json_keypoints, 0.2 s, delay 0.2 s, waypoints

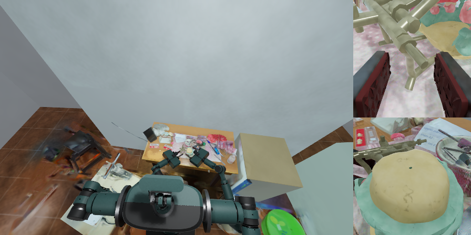R 456 -150 62, 62 71 -34, 75 -66 0, 86. L 449 -65 25, 63 -70 -35, -74 -67 0, 27. Camera -73 -63 1177, 63 4 -78, 6 -100 0
{"right": {"points": [381.6, -235.2, 102.0, 415.8, -115.2, 61.8, 495.7, -184.9, 61.5]}, "left": {"points": [373.9, 18.9, 66.8, 432.0, -80.3, 25.2, 466.9, -48.7, 25.2]}}

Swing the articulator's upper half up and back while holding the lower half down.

{"right": {"points": [383.1, -231.7, 97.0, 418.2, -111.4, 58.3, 497.6, -181.5, 57.2]}, "left": {"points": [377.3, 16.3, 65.9, 435.6, -83.1, 24.9, 470.2, -51.7, 24.6]}}
